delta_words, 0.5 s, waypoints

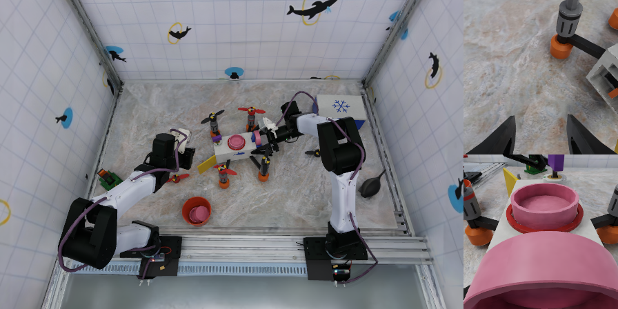R 58 868 537, -94 28 -18, -18 2 98, 74. L -175 845 500, 30 63 72, 94 -5 -34, 39. Camera 950, -2 87 49, 100 2 0

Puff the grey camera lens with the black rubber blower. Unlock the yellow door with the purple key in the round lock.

R right 1 away 2 tipaway 0 close 41 L right 11 up 3 away 28 tipaway 8 cw 27 tipright 7 close 10
